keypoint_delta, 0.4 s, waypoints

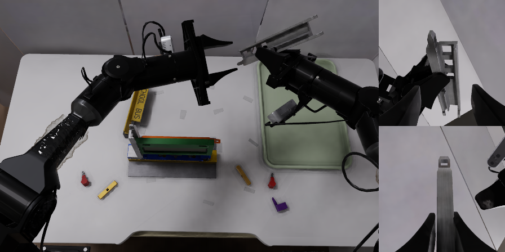R 158 559 383, -72 21 66, -68 -44 -59, 14. L 83 552 369, 93 18 33, -21 -47 85, 47. Camera 929, 1 93 37, 100 -1 0

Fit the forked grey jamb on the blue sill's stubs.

R510491494495484499514492518 L515498503495496510502496502
